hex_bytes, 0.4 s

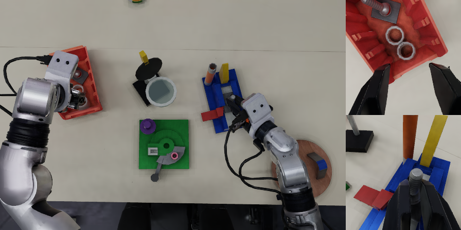R 141 785 209, -55 42 72, 80 1 60, 11. L -229 747 208, 8 96 27, 97 -1 -25, 43. Camera 851, 0 98 21, 100 0 0

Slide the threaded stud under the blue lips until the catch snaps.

83383586B800800800FFF80B8037798008008007B1
